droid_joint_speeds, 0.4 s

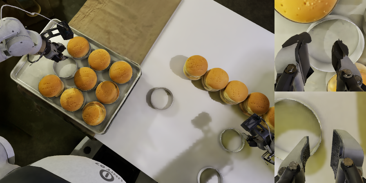R joints 5 -44 -44 -46 -36 -54 -4, 499 -407 36, 14 36 -92, 94 -34 0, 26. L joints -22 2 39 -107 10 -8 -48, 345 444 113, 27 -12 -96, -40 -92 0, 25. Camera 238 -7 904, 18 11 -98, 54 -84 0

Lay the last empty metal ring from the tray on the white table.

[0.00, 0.00, 0.00, 0.00, 0.00, 0.00, 0.00, 0.78, 0.00, 0.10, -0.01, 0.10, 0.03, -0.16, 0.02, 0.79]
